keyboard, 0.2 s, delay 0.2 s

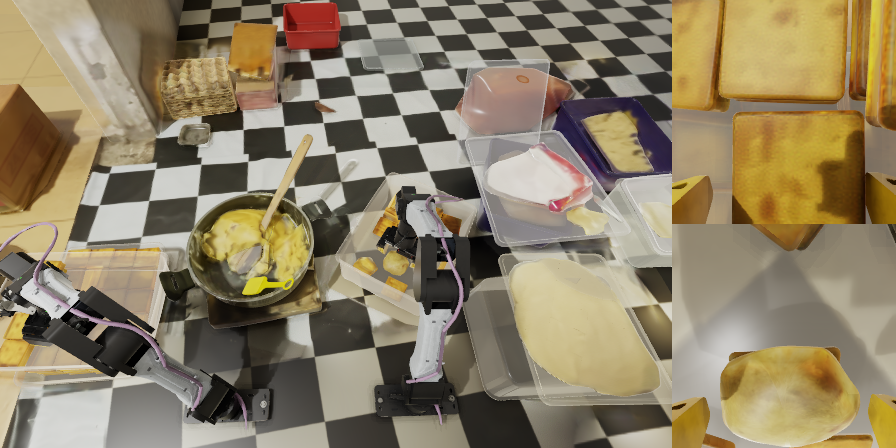R 201 930 497, -3 100 -7, 86 -1 -50, 81. L -675 850 268, -49 86 -16, -6 15 99, 74. Camera 967, 1 83 55, 100 -1 0

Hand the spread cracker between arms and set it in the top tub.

R> f3 x1 L> w1
